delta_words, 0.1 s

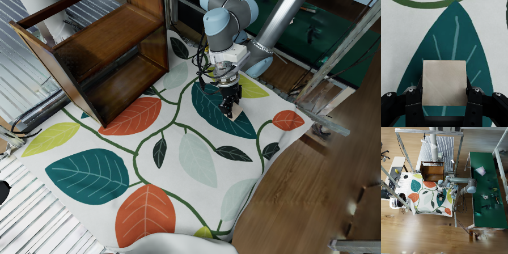R 215 707 469, 32 91 -24, -59 0 -81, 50. Camera 756, 4 87 48, 100 -5 0

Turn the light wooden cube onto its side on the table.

R left 16 up 6 away 3 tipaway 10 tipleft 13 close 23
